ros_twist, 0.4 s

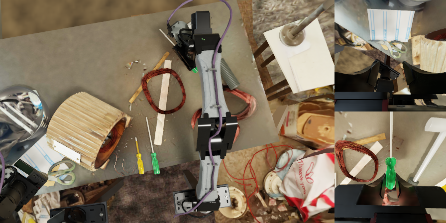R 509 -256 77, 29 20 -94, 55 -83 -1, 28. L 151 309 145, 27 24 -93, 65 -76 0, 73. Camera 219 -134 923, 14 -1 -99, -14 -99 0

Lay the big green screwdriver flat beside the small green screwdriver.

right_twist: {linear: {x: -0.023, y: 0.004, z: 0.007}, angular: {x: 0.00, y: -0.03, z: 0.00}}
right_gripper: {position: 0.000}
left_twist: {linear: {x: 0.000, y: 0.000, z: 0.000}, angular: {x: 0.00, y: 0.00, z: 0.00}}
left_gripper: {position: 0.074}
